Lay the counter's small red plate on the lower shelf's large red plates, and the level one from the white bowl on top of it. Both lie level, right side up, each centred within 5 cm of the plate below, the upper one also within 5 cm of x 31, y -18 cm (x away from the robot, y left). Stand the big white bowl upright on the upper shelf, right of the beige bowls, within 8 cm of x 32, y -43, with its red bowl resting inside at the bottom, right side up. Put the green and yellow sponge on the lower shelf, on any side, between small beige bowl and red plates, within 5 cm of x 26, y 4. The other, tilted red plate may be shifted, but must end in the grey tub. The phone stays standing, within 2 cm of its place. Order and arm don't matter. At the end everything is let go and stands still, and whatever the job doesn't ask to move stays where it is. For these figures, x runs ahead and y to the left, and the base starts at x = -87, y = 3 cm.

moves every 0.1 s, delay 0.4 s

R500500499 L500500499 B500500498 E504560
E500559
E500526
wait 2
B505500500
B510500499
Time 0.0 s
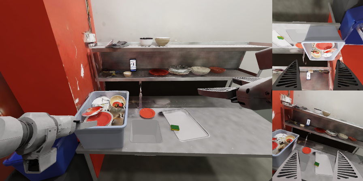C527 R568542340497534594595473513119e629550223 L439588339502561579400503500119e380550215 E500528

B515500499
B519499499
B521499498
B521499498
B522499498
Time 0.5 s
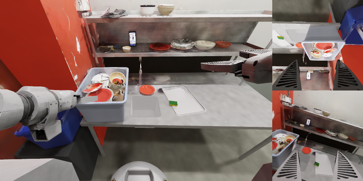C539 R571537339498534594596473512119e630546221 L441584339502561579400503501119e382546216 E500539

B522499498
B522499498
B522499499
B522499499
B522498499
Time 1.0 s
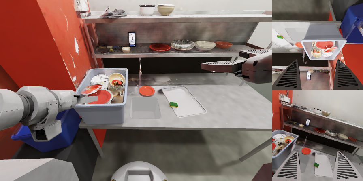C539 R572539340498534594596473512119e632547222 L443585339502561579400503500119e384547215 E500539

B522498498
B522498498
B522498498
B522498498
B522498498
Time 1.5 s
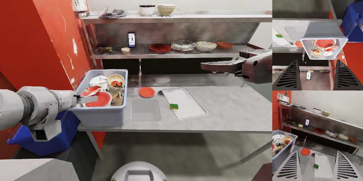C539 R571537339497534594596473513119e631545222 L441583338502561579400503500119e383545214 E500539

B522498498
B522498499
B522498499
B522498498
B522498498
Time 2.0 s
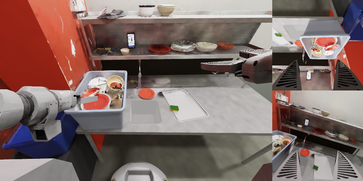C539 R571535342497534594596473512119e631544225 L441582342502562579400503500119e382544218 E500539

B522498498
B522498498
B522498499
B522498499
B522498498
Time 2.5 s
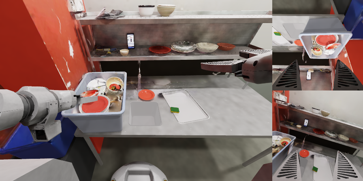C539 R571537341497534594596473512119e631546224 L442584341502562579400503500119e382546217 E500539

B522498498
B522498498
B522498499
B522498499
B522498498
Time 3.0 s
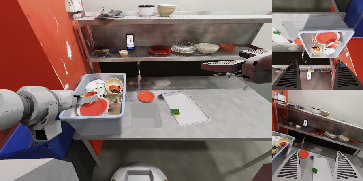C539 R575536341498534594596473512119e635544224 L445582341502562579400503500119e386544218 E500539

B522498498
B522498498
B522498498
B522498498
B522498499
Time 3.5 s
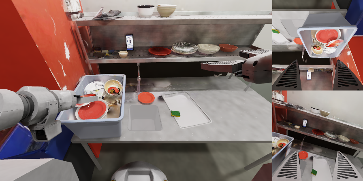C539 R569533341498534594596473512119e629542223 L439580340502562579400503500119e380542216 E500539

B522497499
B522497499
B522497498
B522498498
B522498498
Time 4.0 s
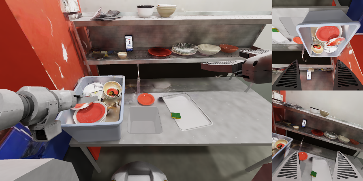C539 R571538342497534594596473512119e631547225 L442585342502562579400503500119e383547218 E500539

B522498498
B522498498
B522498498
B522498499
B522498499
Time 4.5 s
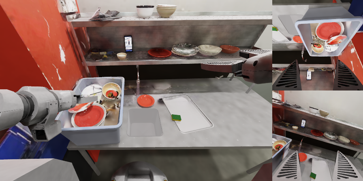C539 R570538341497534594595473513119e631546223 L440584339501562579400503500119e382546215 E500539

B522498498
B522498498
B522498498
B522498499
B522498499
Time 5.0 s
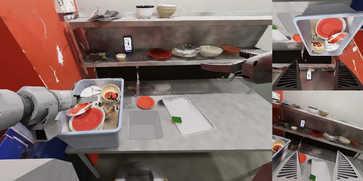C539 R572537345498534594596473512119e632545227 L443583345502562579400503501119e383545221 E500539

B522498498
B522498498
B522498498
B522498498
B522498498
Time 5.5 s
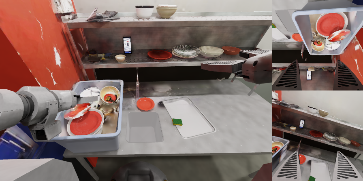C539 R573535345497534594596473512119e633544228 L443582345502562579400503500119e384544221 E500539

B522498499
B522498499
B522498498
B522498498
B522498498
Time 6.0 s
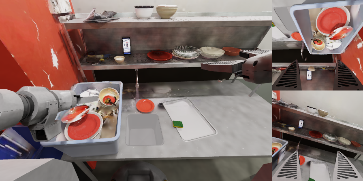C539 R572538343497534594596473512119e632546225 L442585342502562579400503500119e383546218 E500539

B522498498
B522498499
B522498499
B522497498
B522497498
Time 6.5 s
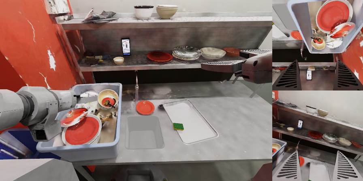C539 R570542341497534594596473513119e630551224 L440589340502562579400503500119e381551216 E500539

B522497498
B522498498
B522498499
B522498499
B522498498
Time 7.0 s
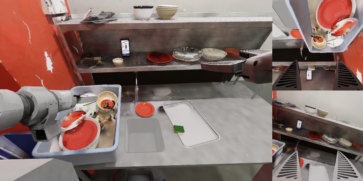C539 R570536342497534594595473513119e631544225 L441582341502562579400503500119e382544217 E500539

B522498498
B522498498
B522498498
B522498499
B522498499
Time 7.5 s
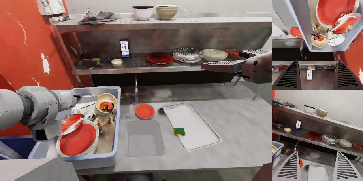C538 R572537340498534594596473512119e631545222 L442583340502562579400503501119e383545216 E500539

B522498498
B522498498
B522498498
B522498498
B522498499
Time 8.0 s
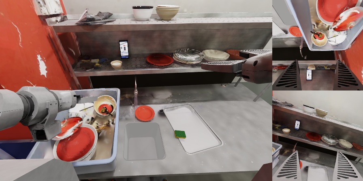C539 R567535344497534594596473512119e628543226 L438581343502562579400503500119e379543219 E500539

B522498499
B522498499
B522498498
B522498498
B522498498
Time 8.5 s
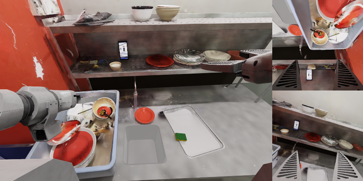C538 R570536342498534594596473512119e630545224 L441583342502562579400503501119e381545218 E500539

B522498498
B522498498
B522498499
B522498499
B522498498
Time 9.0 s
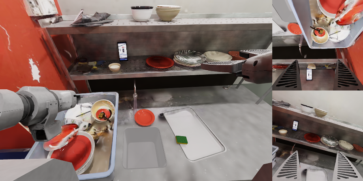C539 R572537340498534594596473512119e631545222 L442583340502562579400503501119e382545217 E500539

B522498498
B522498498
B522498498
B522498499
B522498499
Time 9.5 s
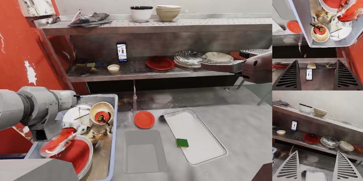C539 R571539340497534594595473513119e632547223 L442585340502562579400503500119e383547215 E500539

B517498499
B512498499
B508498499
hold
hold
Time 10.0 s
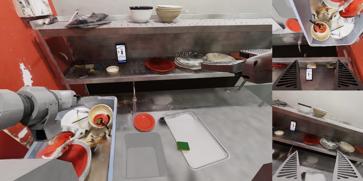C539 R571538338497534594596473512119e631547221 L441585338502562579400503500119e382547214 E500539

hold
hold
hold
R500510504499500501493
R501520509498501502493
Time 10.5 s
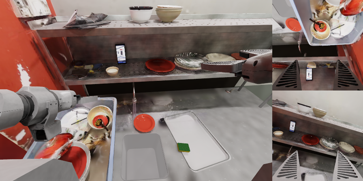C538 R570536340496534594595473514119e632545223 L441583338501562579400503499119e383545213 E500539

R501533514497501503500
R501543517496501504500e492513487
R501552516495502505500e490514483
R502559515494502505500
R502559513495502505500
R504557512495503505500
R505558510495503505500e490510487
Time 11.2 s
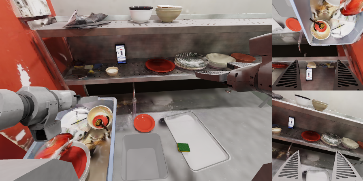C538 R571552347496539592596477513111e629551221 L441583338501562579400503499119e383545213 E500539

R506560510496503504500
R505565506496503504500
R506564504496504504500
R507565502496504503500
R507564501496504503500
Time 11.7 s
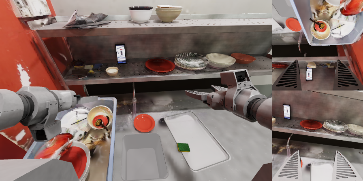C538 R572583353497547588598486511111e623560214 L441583338501562579400503499119e383545213 E500539

R508563499497504503500
R509561499498504502500
R510562497499504502500e495509501
R510560497499504502500e493512502
R511560494499504501500
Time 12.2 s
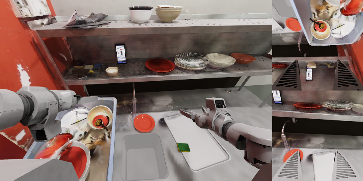C538 R575617353499555584600493506111e619563210 L441583338501562579400503499119e383545213 E500539

R511559494500504501500
R511560491500504502500
R511560490499504502500
R511559488499504501500
R510557488500505501500
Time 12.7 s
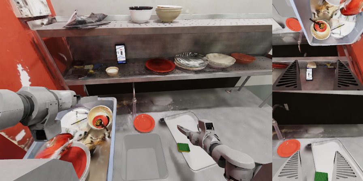C538 R578651348502559581600496500111e614570209 L441583338501562579400503499119e383545213 E500539

R509551488501504501500
R507545489501503501500
R506533492500503501500
R504524495
R501510499
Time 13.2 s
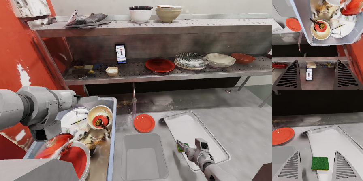C538 R582679341505561579600498494111e604579207 L441583338501562579400503499119e383545213 E500539

R500502500
R498498502
R498498502
R499498502
R499499501
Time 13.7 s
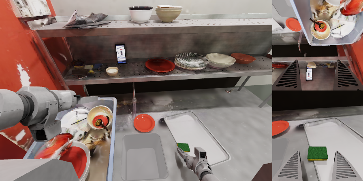C538 R585696336508561579600500490111e596586208 L441583338501562579400503499119e383545213 E500539

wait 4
R501506504
R501512508
R502515511
R503515513
R503514513
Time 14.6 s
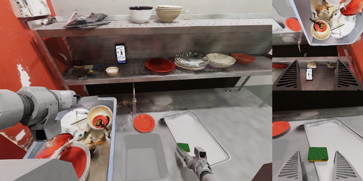C538 R584696337507561579600500491111e595586209 L441583338501562579400503499119e383545213 E500539

R502512512
R501509510
R501506508
R501503505
R500500502
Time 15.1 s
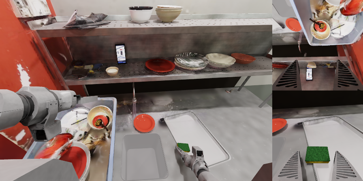C538 R585703341507561579600500491111e591591214 L441583338501562579400503499119e383545213 E500539

hold
hold
hold
hold
R500500499500501499460
